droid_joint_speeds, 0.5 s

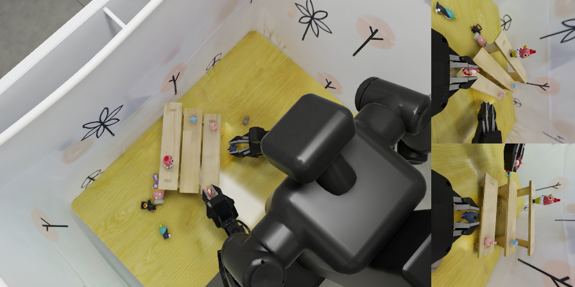R joints 33 -21 28 -119 7 23 13, 248 -12 78, 56 61 -56, 73 -68 0, 29. L joints 63 28 -13 -138 8 14 15, 198 158 138, 79 -22 -57, -26 -96 0, 21. Camera 101 225 1349, 16 -16 -98, -72 -69 0

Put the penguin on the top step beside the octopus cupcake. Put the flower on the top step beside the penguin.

[0.00, 0.00, 0.00, 0.00, 0.00, 0.00, 0.00, 0.76, -0.58, -0.29, -0.37, -0.55, -0.08, 1.13, 0.18, 0.83]
